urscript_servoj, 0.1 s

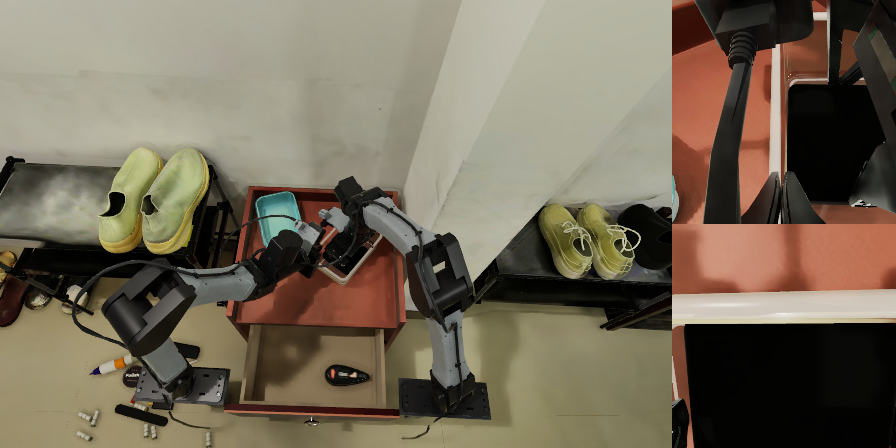R joints 31 123 96 -58 -11 -22, 356 -63 419, -2 20 -98, 79 -59 -14, 97. L joints -42 99 45 20 -3 -8, 342 12 451, 65 -51 -56, -58 -81 8, 4. Camera -103 -37 1345, 50 0 -86, 5 -100 2
servoj([0.5351, 2.1400, 1.6783, -1.0148, -0.1879, -0.3771]) # right
rq_move(3) # right
servoj([-0.7386, 1.7307, 0.7787, 0.3530, -0.0570, -0.1317]) # left
rq_move(245) # left

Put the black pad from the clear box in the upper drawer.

servoj([0.5647, 2.1107, 1.5806, -0.9082, -0.1140, -0.3559]) # right
rq_move(11) # right
servoj([-0.7389, 1.7305, 0.7797, 0.3599, -0.0666, -0.1340]) # left
rq_move(255) # left
